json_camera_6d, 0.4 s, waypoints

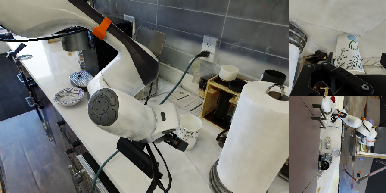R 89 134 625, 48 34 81, -71 -39 59, 87. Camera 553, 1 -84 -55
{"arm": {"position": [0.089, 0.134, 0.625], "rotation": [-0.512, 0.857, -0.055, -0.712, -0.387, 0.586], "gripper": 0.087}}

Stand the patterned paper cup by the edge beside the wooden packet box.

{"arm": {"position": [0.104, 0.127, 0.630], "rotation": [-0.503, 0.863, -0.041, -0.710, -0.386, 0.588], "gripper": 0.087}}
